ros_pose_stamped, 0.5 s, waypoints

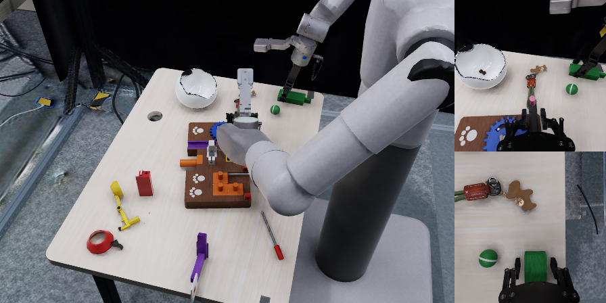R 267 -343 28, 25 -1 -97, -5 -100 0, 55. L 369 -142 78, 22 -84 -50, -97 -26 0, 25. Camera 167 853 984, 17 -67 -72, -97 -24 0
right_pose: {position: {x: 0.2673, y: -0.3428, z: 0.0281}, orientation: {x: 0.992, y: -0.024, z: 0.125, w: 0.002}}
right_gripper: {position: 0.0545}
left_pose: {position: {x: 0.3687, y: -0.1425, z: 0.0780}, orientation: {x: 0.687, y: -0.528, z: 0.395, w: 0.305}}
left_gripper: {position: 0.0254}

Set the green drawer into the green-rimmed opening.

right_pose: {position: {x: 0.2696, y: -0.3432, z: 0.0185}, orientation: {x: 0.992, y: -0.025, z: 0.124, w: 0.002}}
right_gripper: {position: 0.0547}
left_pose: {position: {x: 0.3688, y: -0.1425, z: 0.0780}, orientation: {x: 0.687, y: -0.528, z: 0.395, w: 0.306}}
left_gripper: {position: 0.0255}
